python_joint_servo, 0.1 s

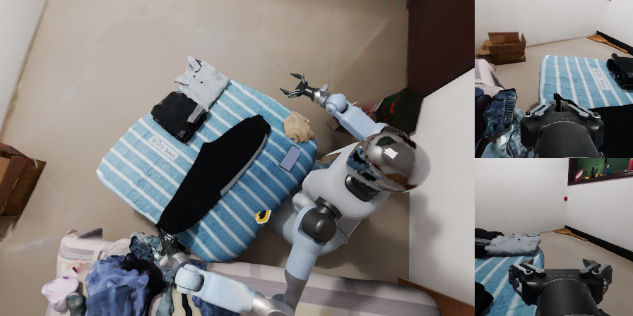R joints -83 66 44 117 26 -20 -7, 506 -318 161, 96 12 -25, 13 -99 0, 103. L joints 109 -27 -85 -88 -62 38 27, 433 660 204, 78 -3 -62, 4 -99 10, 10. Camera 238 373 1414, 13 -16 -98, -74 -67 1
right.servo_j([-1.451, 1.157, 0.760, 2.047, 0.446, -0.342, -0.127])
right.gripper.move(0.103)
left.servo_j([1.894, -0.476, -1.477, -1.536, -1.080, 0.659, 0.473])
left.gripper.move(0.010)

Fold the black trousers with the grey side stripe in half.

left.servo_j([1.890, -0.476, -1.483, -1.538, -1.081, 0.655, 0.469])
left.gripper.move(0.000)
